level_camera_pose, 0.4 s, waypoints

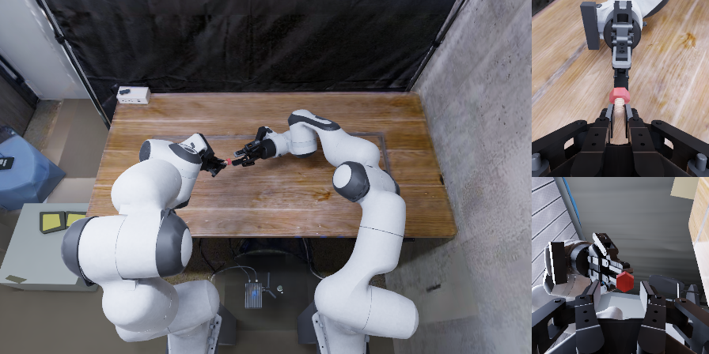R -110 1062 636, -83 -27 -49, -23 96 -13, 46. L -168 1045 603, 55 77 33, 52 0 -85, 11. Camera 1246, 0 89 46, 100 0 0
R472766409417473451477596487046 L458761401555577533552500415011

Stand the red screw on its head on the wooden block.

R487767416417474451477596486046 L444765404528594517551500414000
